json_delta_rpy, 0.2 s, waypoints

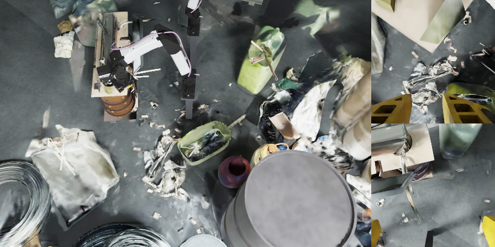R 279 -274 718, 50 0 -87, -1 -100 -1, 94. L 327 356 518, 7 -9 -99, -71 -70 1, 29. Camera -50 1163 1759, 3 -45 -89, -100 -7 0

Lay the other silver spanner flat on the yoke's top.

{"right": {"position": {"x": 0.0, "y": 0.1, "z": 0.1}}, "left": {"position": {"x": -42.6, "y": 26.8, "z": -7.5}, "rotation": {"roll": 5.0, "pitch": 0.2, "yaw": 6.1}, "grip": 0.31}}
